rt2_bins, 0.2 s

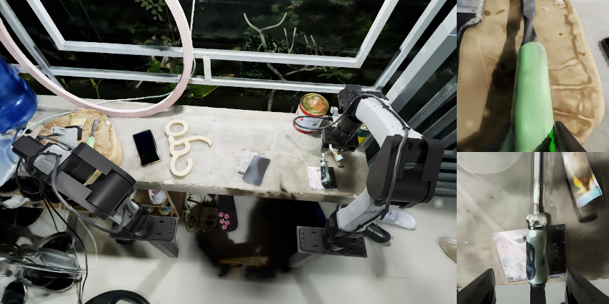R 281 -303 109, 0 1 -100, -6 -100 -1, 52. L 206 521 108, 65 10 -75, 19 -98 3, 30. Camera -182 16 845, 50 3 -86, 7 -100 0

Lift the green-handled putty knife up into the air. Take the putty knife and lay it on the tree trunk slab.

0 127 128 128 128 128 128 119 129 128 129 128 129 128 214
